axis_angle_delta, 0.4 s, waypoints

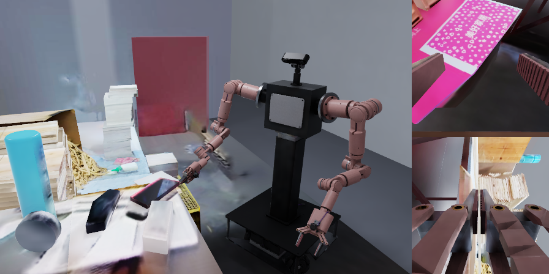R 675 -266 32, 94 34 0, 0 0 100, 2. L 581 444 -70, 74 1 -67, 0 -100 -1, 81. Base. Camera 1652 911 851, -66 -67 -34, -71 71 0

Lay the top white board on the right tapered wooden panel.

right position: -0.1 -0.1 -0.9; rotation: 0.87 0.27 -0.41 0.6; gripper: 0.0
left position: 0.0 0.0 0.0; rotation: 0.52 0.01 -0.85 0.1
base: 0.0 0.0 0.0
